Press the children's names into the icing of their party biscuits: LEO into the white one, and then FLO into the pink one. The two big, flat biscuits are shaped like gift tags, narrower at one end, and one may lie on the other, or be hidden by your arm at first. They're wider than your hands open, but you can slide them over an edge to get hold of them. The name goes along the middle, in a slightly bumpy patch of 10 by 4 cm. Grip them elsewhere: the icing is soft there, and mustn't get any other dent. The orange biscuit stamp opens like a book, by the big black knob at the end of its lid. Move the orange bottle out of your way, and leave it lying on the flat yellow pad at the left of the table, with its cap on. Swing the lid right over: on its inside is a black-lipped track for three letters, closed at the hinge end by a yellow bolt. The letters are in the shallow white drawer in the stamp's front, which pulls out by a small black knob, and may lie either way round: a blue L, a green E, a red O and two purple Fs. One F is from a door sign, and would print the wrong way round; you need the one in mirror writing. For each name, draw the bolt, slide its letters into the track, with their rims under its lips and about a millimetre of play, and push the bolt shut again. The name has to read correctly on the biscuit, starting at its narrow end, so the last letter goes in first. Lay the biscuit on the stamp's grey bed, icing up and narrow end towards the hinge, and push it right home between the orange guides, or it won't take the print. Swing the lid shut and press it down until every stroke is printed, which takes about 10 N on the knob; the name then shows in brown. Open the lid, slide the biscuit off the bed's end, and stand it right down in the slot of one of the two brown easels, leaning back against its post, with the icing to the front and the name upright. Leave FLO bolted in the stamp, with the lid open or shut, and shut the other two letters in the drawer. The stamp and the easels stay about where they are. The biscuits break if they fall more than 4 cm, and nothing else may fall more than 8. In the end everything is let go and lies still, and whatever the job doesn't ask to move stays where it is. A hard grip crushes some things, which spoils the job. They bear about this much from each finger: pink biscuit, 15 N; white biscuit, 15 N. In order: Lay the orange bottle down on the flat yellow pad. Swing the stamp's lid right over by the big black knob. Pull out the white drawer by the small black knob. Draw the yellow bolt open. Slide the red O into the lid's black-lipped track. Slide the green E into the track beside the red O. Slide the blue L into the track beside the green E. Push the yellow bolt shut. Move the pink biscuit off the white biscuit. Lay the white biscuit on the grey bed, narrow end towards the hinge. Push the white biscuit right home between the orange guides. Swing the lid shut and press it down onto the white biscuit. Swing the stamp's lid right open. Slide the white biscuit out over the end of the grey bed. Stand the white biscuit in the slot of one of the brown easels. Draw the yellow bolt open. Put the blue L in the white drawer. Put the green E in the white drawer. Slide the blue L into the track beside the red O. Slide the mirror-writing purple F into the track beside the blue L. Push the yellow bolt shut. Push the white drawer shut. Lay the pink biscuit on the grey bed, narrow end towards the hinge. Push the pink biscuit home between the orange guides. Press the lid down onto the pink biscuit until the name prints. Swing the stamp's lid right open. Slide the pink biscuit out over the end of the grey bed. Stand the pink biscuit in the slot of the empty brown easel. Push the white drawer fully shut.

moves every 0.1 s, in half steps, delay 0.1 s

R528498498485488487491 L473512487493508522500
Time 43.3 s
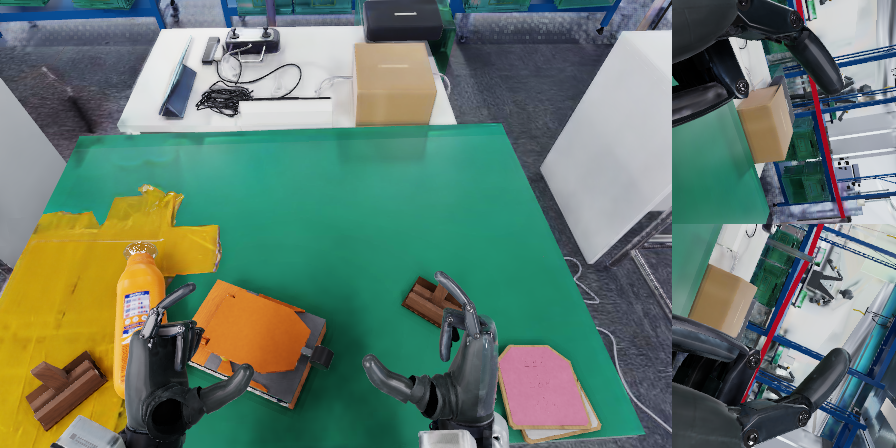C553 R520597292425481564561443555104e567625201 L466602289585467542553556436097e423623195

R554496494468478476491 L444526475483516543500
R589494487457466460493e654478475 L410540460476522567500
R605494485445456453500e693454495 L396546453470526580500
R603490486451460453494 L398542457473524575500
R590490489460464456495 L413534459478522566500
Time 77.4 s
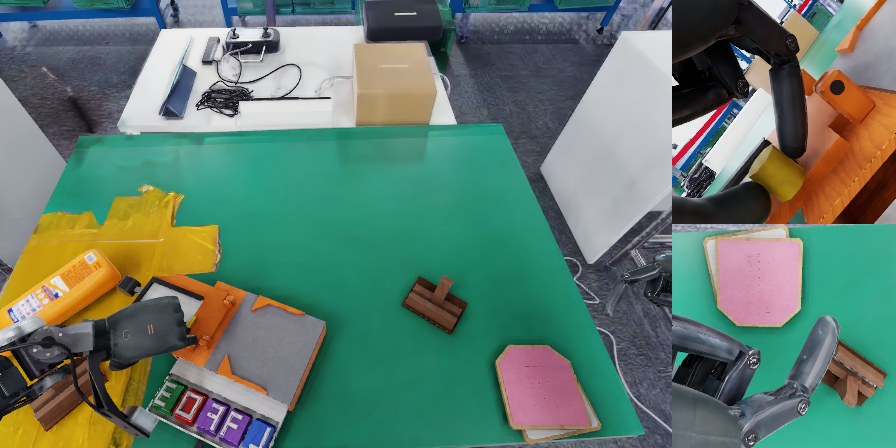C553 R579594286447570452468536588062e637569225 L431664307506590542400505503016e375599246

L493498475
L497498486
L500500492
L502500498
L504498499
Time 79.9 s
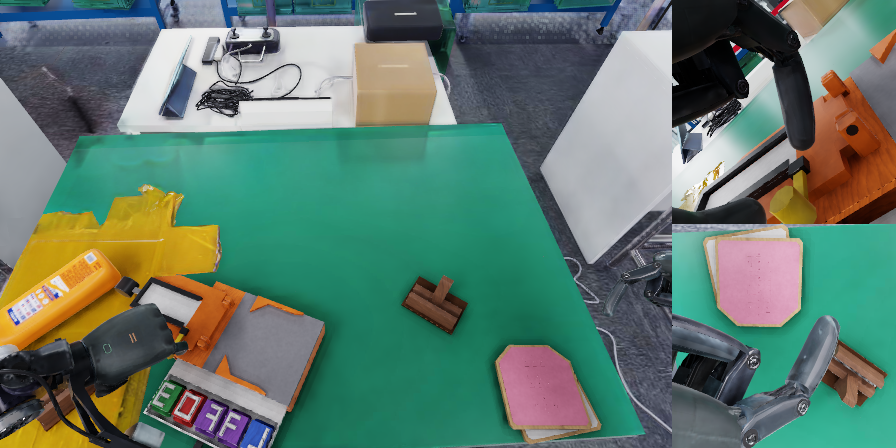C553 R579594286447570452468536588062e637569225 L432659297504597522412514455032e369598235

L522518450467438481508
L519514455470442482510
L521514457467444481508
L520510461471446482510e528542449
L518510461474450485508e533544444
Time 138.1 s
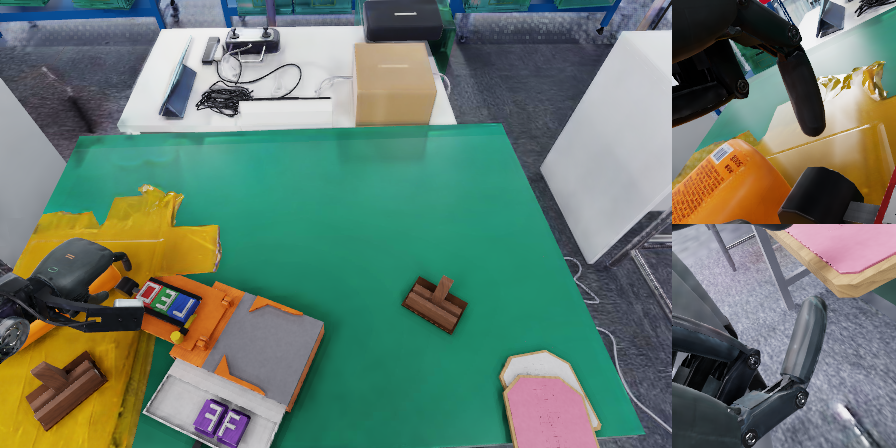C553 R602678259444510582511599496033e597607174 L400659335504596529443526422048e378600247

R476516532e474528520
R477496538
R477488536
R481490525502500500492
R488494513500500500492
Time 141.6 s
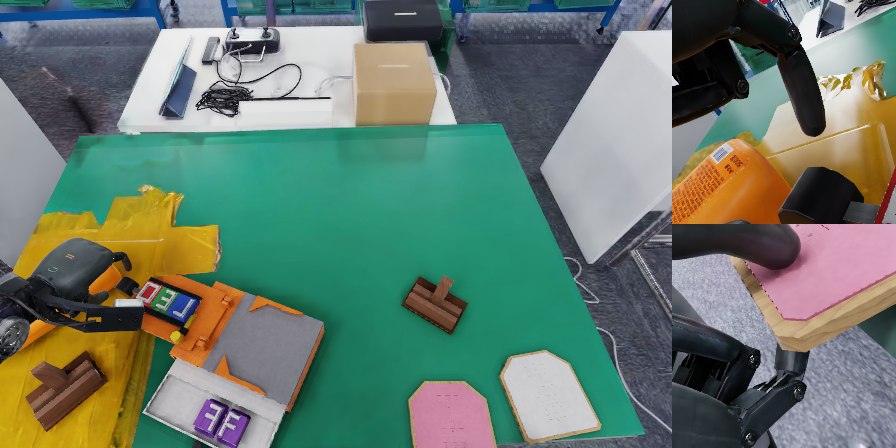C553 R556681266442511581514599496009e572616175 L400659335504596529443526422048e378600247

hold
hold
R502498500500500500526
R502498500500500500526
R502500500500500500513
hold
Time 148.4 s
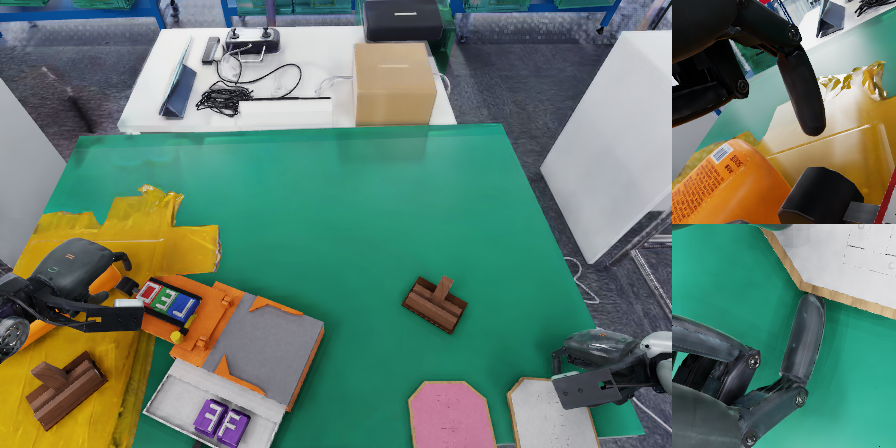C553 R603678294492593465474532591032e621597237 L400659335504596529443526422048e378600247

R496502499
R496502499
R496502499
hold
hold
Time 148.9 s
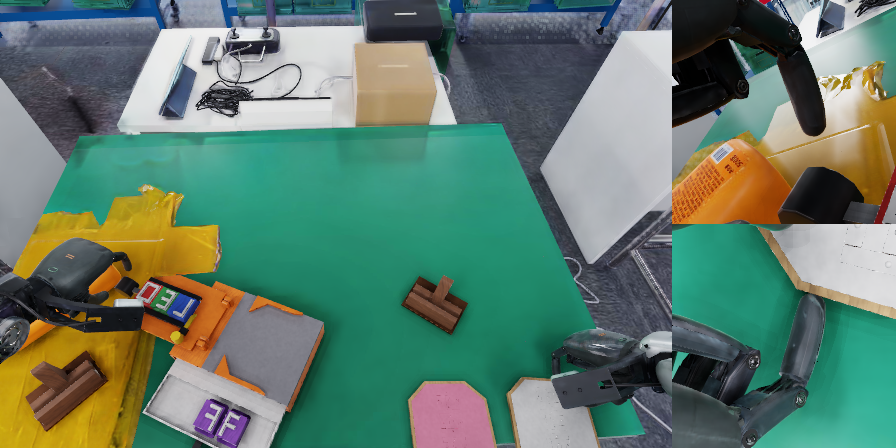C553 R602678294491593464474532591032e621596237 L400659335504596529443526422048e378600247

hold
R500488502
R499474504
R502458502
R503448497502502502500
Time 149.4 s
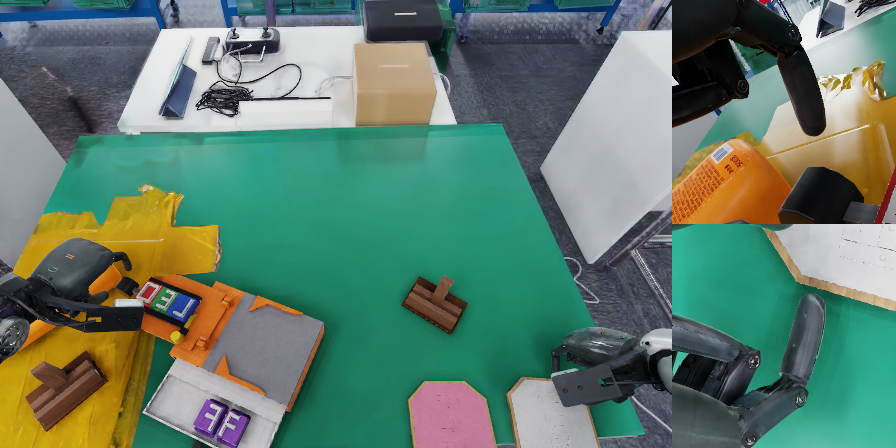C553 R601673294490593464473532591032e623595235 L400659335504596529443526422048e378600247

R508456480509530541500
R510468463515558581500
R523490446510562576500
R516498443504556565500
R509502447491560553500
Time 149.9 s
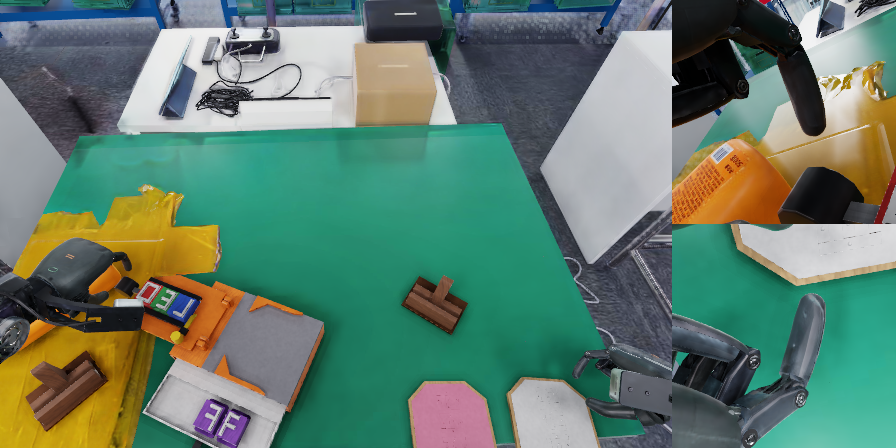C553 R602664287432572492503514599032e626595221 L400659335504596529443526422048e378600247

R505504448478568548500
R503504446475568546500
R500504445476566548500
R499504447476566548496e473512405
R499506449478566548500e462514402
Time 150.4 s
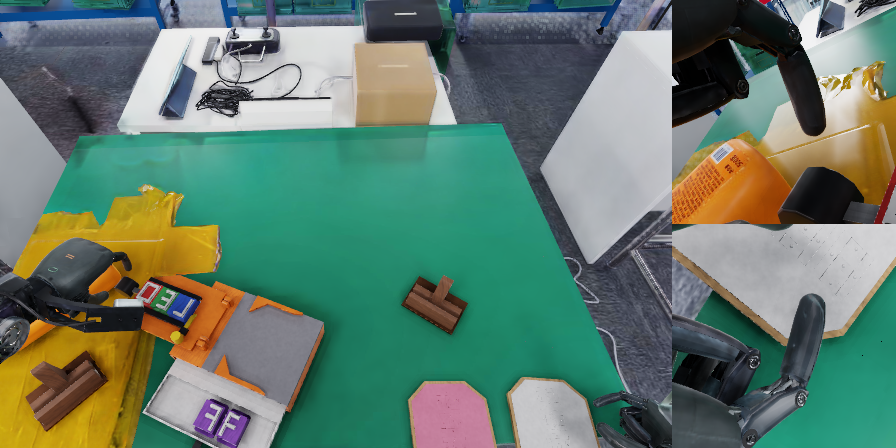C553 R604664277414539532548544576032e624597201 L400659335504596529443526422048e378600247

R501504449480570549500
R499506449478568548500
R498508451478568548500
R498508453478568548500
R498512453475566546500
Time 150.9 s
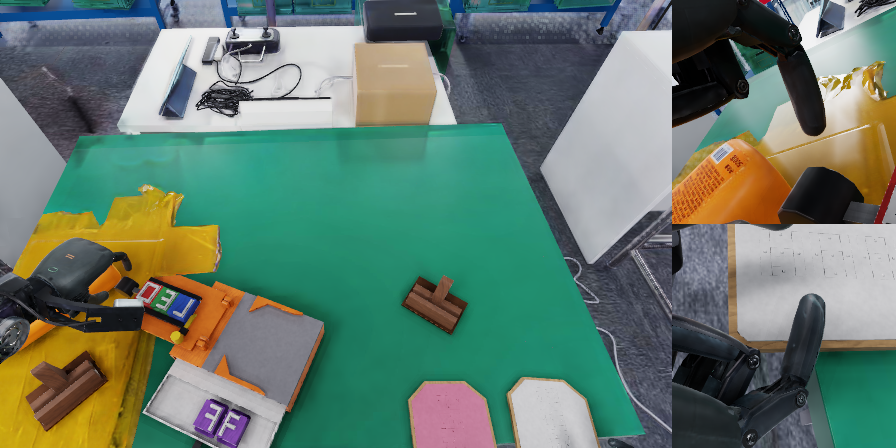C553 R605666265439516577554579527032e612599180 L400659335504596529443526422048e378600247

R498516453473564545500e415516430
R500518461477552538500e412522443
R501518469482544530500
R502510483489526517500
R501502494496512509500
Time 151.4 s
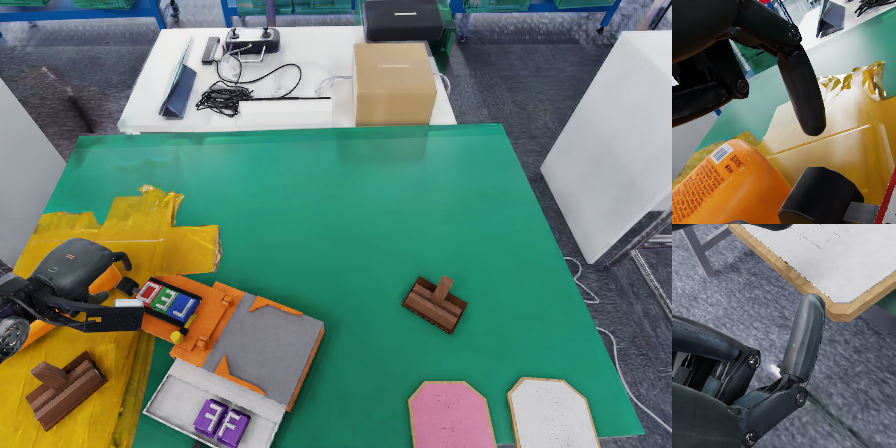C553 R605671256471519594532594491032e597602168 L400659335504596529443526422048e378600247

Re467510491
Re470510492
hold
R502496502
hold
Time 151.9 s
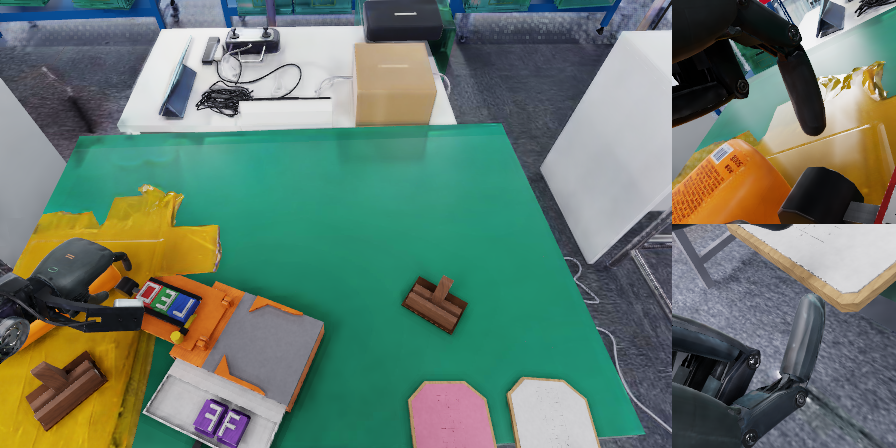C553 R605671256473519594529595489032e593604167 L400659335504596529443526422048e378600247

hold
hold
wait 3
R496520501
R495540503
R491554508e458540523
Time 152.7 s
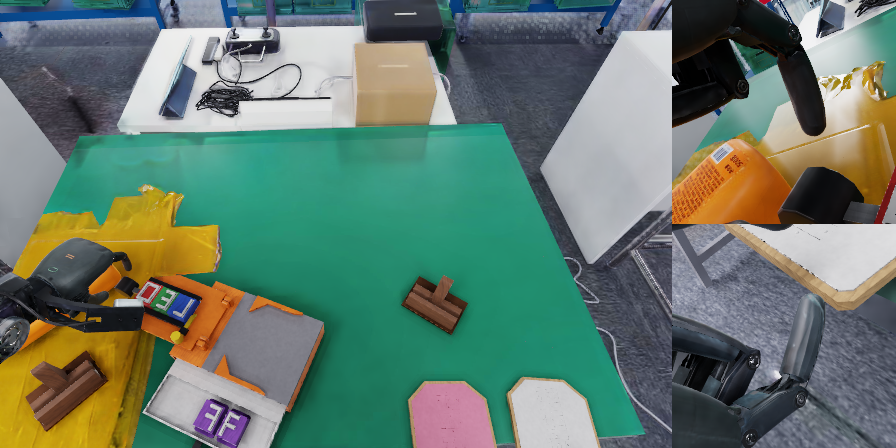C553 R605674256472519594530595489032e591606169 L400659335504596529443526422048e378600247

R489560515500502500500e447546530
R487540525
R487514536
R488496541
R488492539e480520521
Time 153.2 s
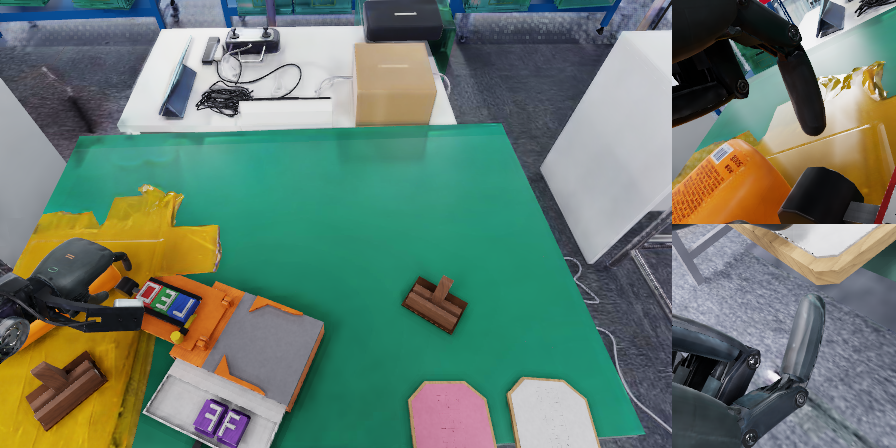C553 R602682263473520594530595489032e585613175 L400659335504596529443526422048e378600247

R490492529502500500492e476516513
R495496515502502502492
R498498502500502500494
R502500498
hold
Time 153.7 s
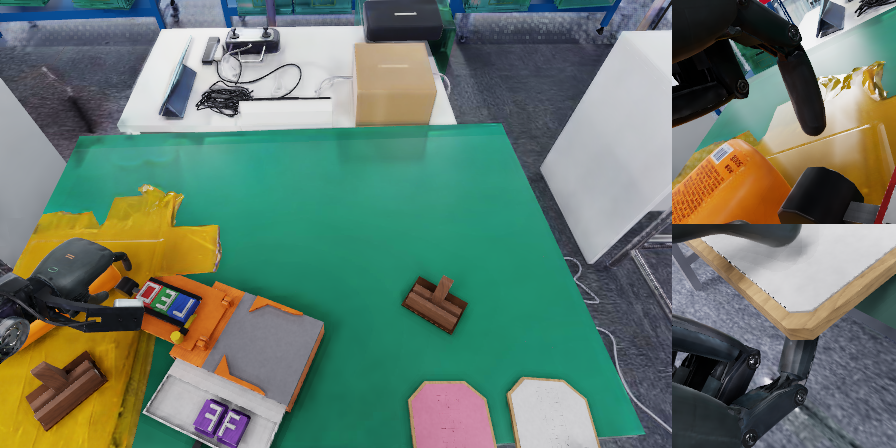C553 R601680266473519595530595490021e582615177 L400659335504596529443526422048e378600247

hold
R502502498498500500490
R502502498498500500490
Re492502500
Re492502500
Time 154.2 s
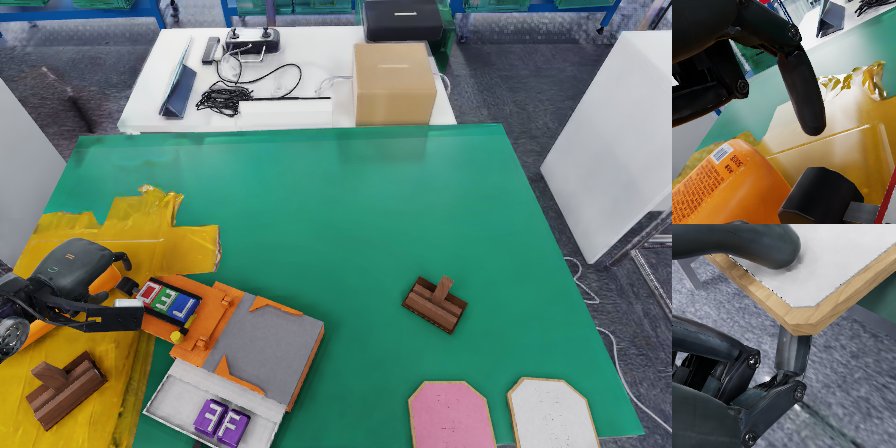C553 R601681266473520594530595489009e582615177 L400659335504596529443526422048e378600247

hold
hold
hold
hold
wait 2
R489464504
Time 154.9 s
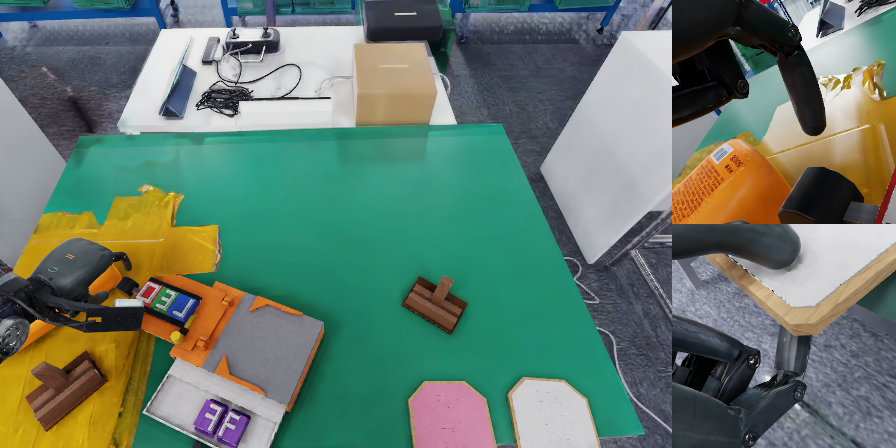C553 R601681266473519594530595489009e582615176 L400659335504596529443526422048e378600247

R477428509
R433428531502474500500
R391450546502448502500e522498506
R382462552502444500500e522510524
R389466553502454500500
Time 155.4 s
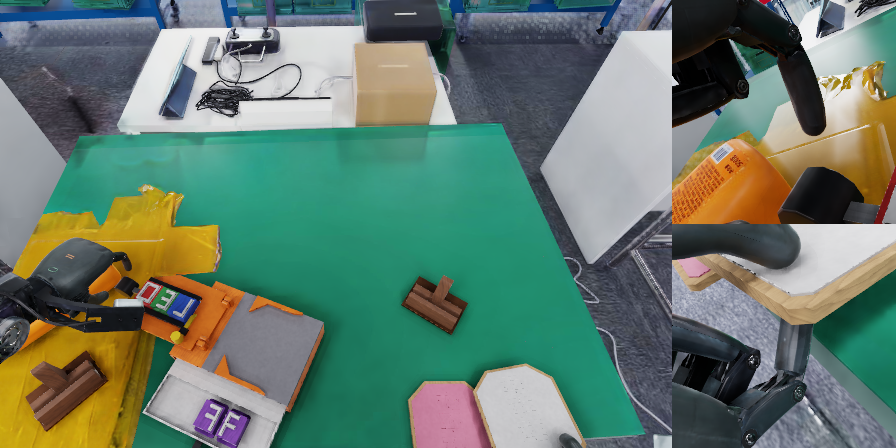C553 R582667274449520584532595497009e584614177 L400659335504596529443526422048e378600247

R395476552502460500500
R400484548502462500500
R402490548500464500500
R402490548500464500500
R402490548502464500500
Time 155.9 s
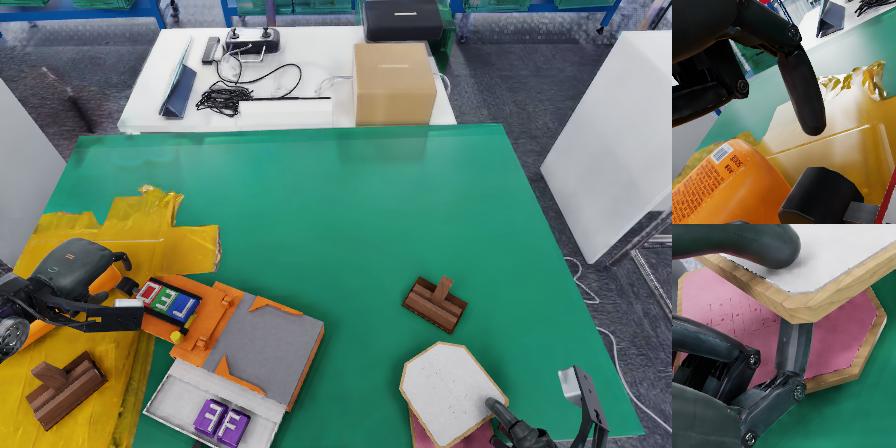C553 R556663286423520561531595507009e588620191 L400659335504596529443526422048e378600247

R402492548502464500500
R402492548502464500500
R402492550502464500500
R404492549502464500500
R406492549502464498500
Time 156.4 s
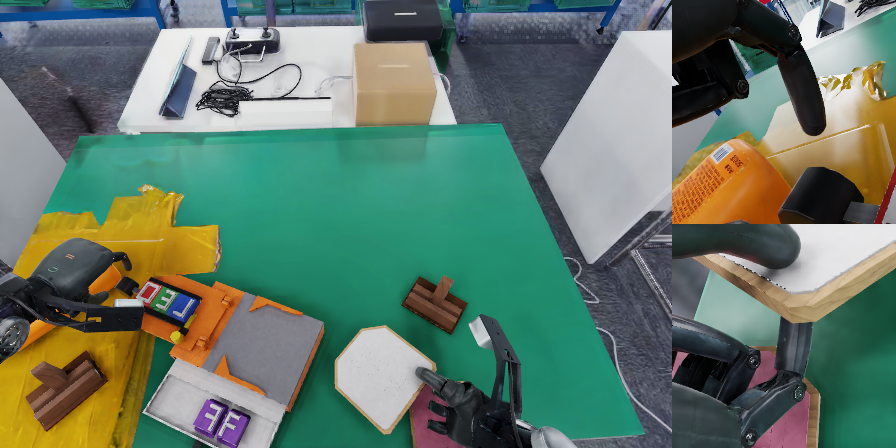C553 R530662297408519534526595517009e588623214 L400659335504596529443526422048e378600247

R404494549502464498500
R405494551504466499500
R401492544502468502500
R408492538500472502500e455476594
R436492526502480502500
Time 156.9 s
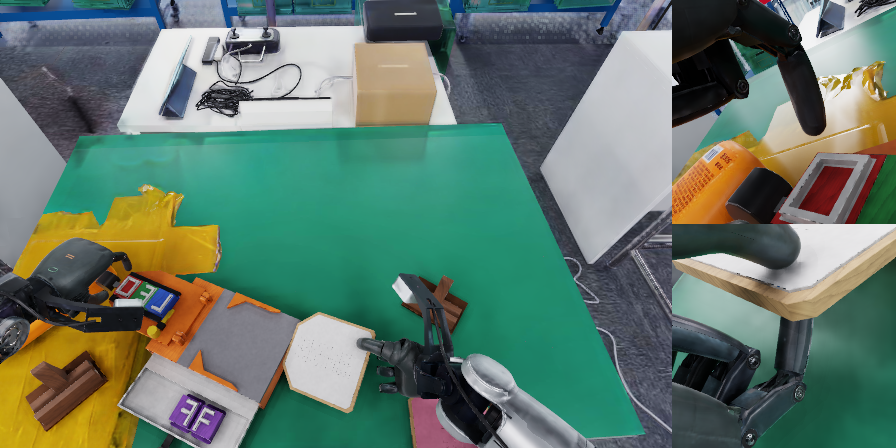C553 R508663309403521508522595523009e584621239 L399659335504596529443526422049e378600247

R453488510502486502500
R467488491501492506500 L506500501
R480488482499498506500e512492510 L508500500
R500500500500500500500 L508500500
R500500500500500500500 L508500500
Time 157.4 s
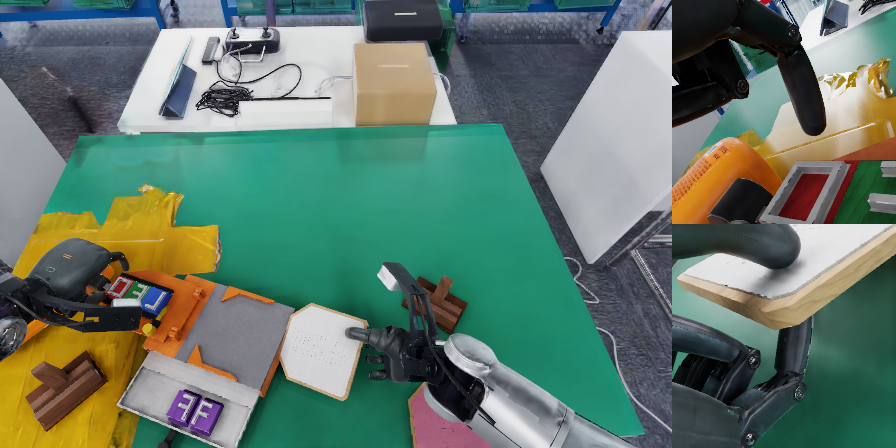C553 R506662312403522506523594524009e582618246 L398659335503596529444526422049e377600247

L506500501
R495500495 L504500501
R496498499 L504500501
R496498499 L504500499
R505490495 L505476495
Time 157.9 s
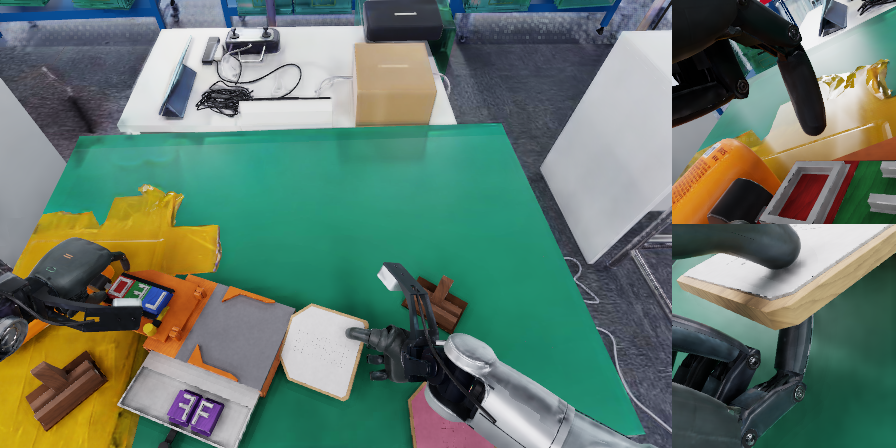C553 R507663311403522507523594524009e583617247 L399659335504596529443526422049e377599247

R514484489 L505452493
R510486492486500511500 L502464491478482494500
R508496498474502520500e513490512 L487490486454460494500
R505496503478504519500e509490514 L492494490458464495500
R505498505485502514500 L496494493470472494500
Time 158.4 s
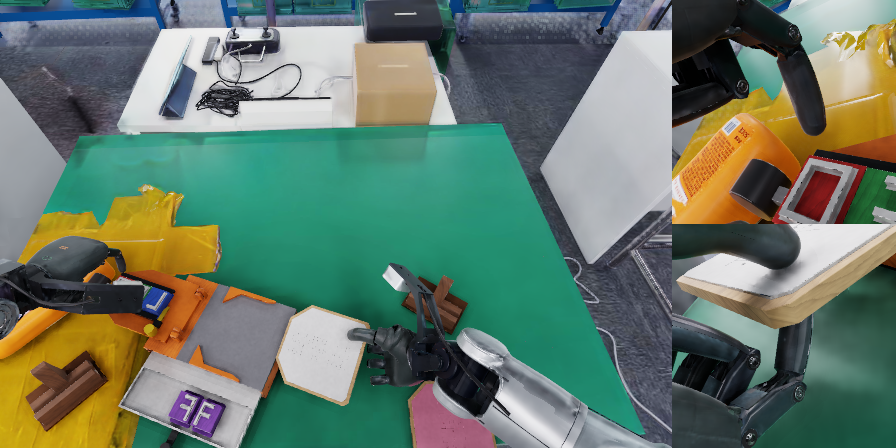C553 R507660310401510505511599510009e586616247 L400654332506600505461507408049e375597247

R502498502486500511500 L495498497483482498500
R502496502486502509500 L492498500492492500500
R498496502491502508500 L490498502498498500500
R502500502 L489498504505500503500
R504502501 L490500502
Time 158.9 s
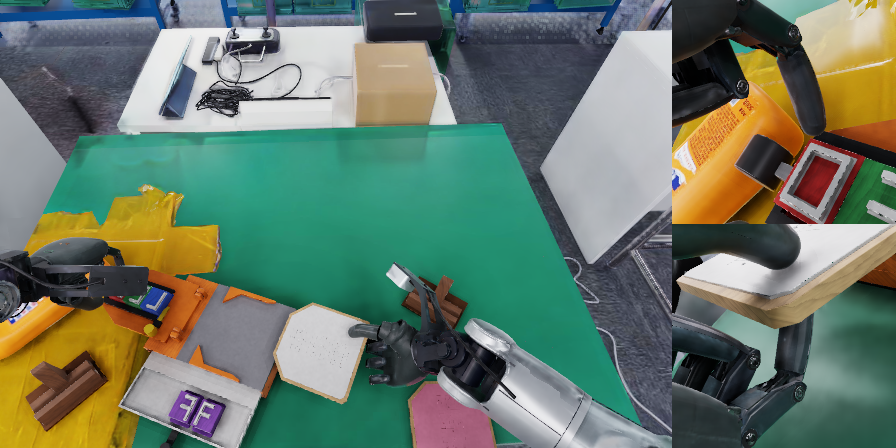C553 R507659310400503505503600501009e586615248 L401654332508600499467501406049e376597249

R502500500502500498500 L491502498
L487502499
L487500499
R504502501 L487500499
L492502500
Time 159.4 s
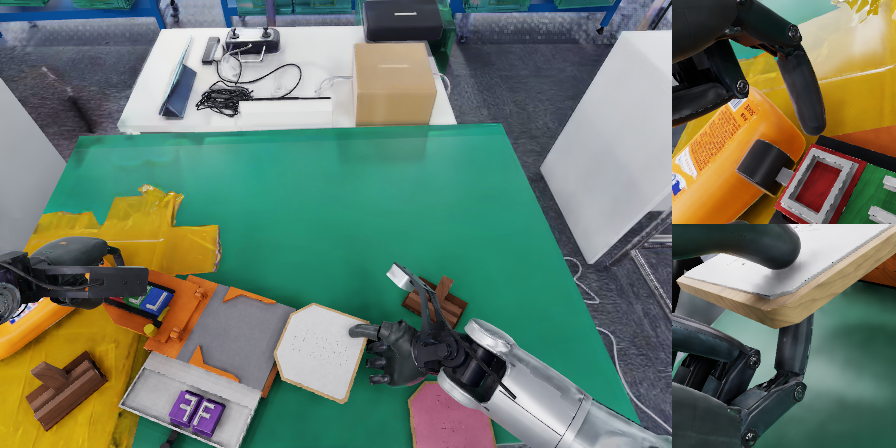C553 R507659310400504505504600501009e586615248 L400654331507600499467502406049e376597248

L496502501
hold
hold
hold
L510520510
L521542520501502504500
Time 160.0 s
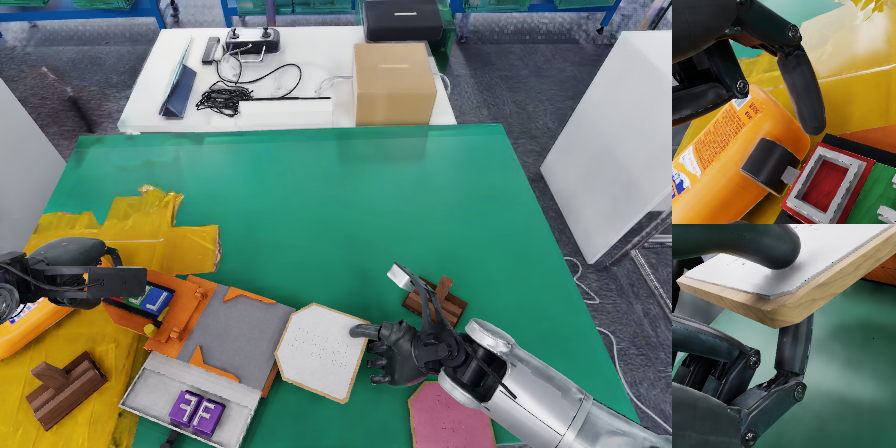C553 R508659310400504505504600502009e586615248 L400655332506600499468501405049e376597249

L519536510
L504520499
L495508497
L499506496
L500500498
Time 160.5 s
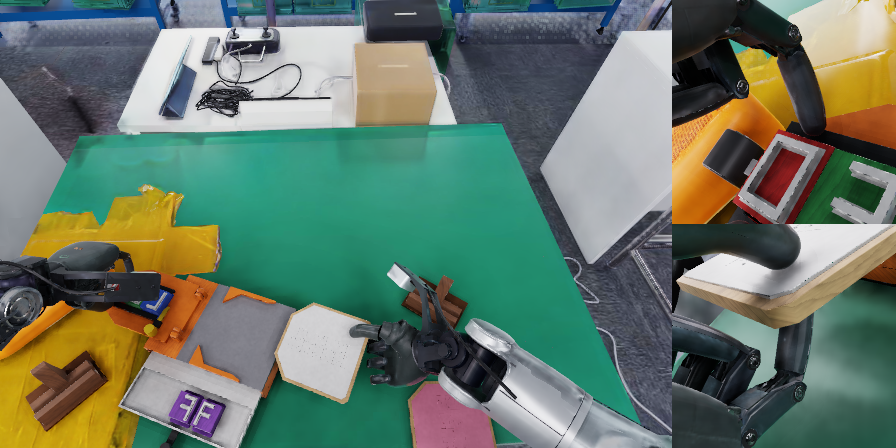C553 R508659310400504505504600502009e586615248 L402661333505600500467501406049e380599251

L500498500
L500500500
hold
L500500500500500500460
L500498500500500500460
L500498500500500500465
L500500500500500500465
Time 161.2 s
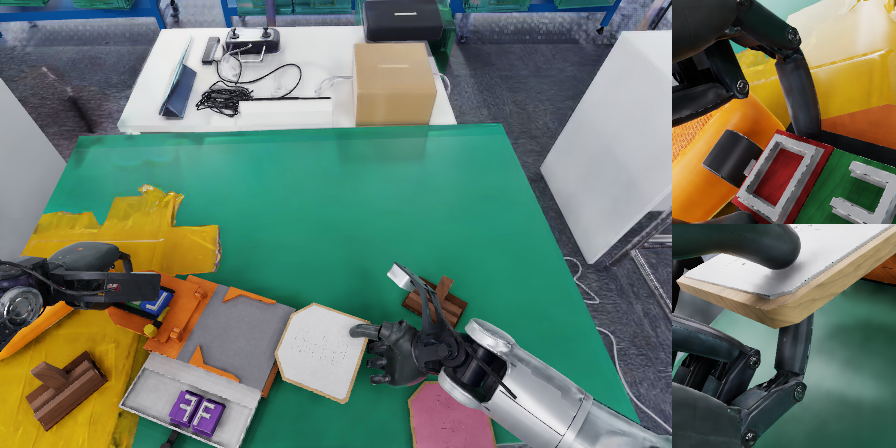C553 R508659310400504505504600502009e586615248 L401661333505600499467501406040e380599251

L500500500500500500465
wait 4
L523500495500502500490
L547500490500504500490
L553500489500506498490
L547500492499506496490
